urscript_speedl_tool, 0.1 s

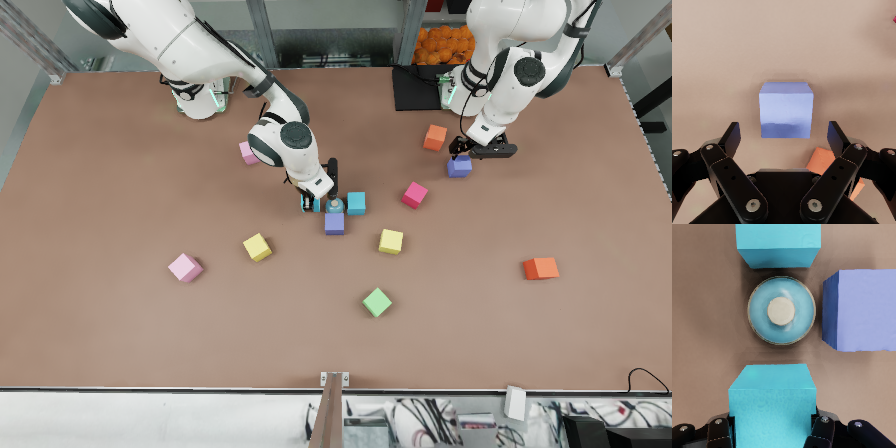R -101 878 393, -1 100 0, 2 0 -100, 54. L 427 849 532, 0 100 -1, -100 0 -1, 88. Camera 935, -2 94 33, 100 2 0

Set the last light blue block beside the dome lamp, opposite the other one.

speedl(in_tool([0.004, 0.001, 0.000, 0.00, 0.00, 0.00]), a=5) # right
rq_move(216) # right
speedl(in_tool([0.000, 0.000, 0.000, 0.00, 0.00, 0.00]), a=5) # left
rq_move(1) # left
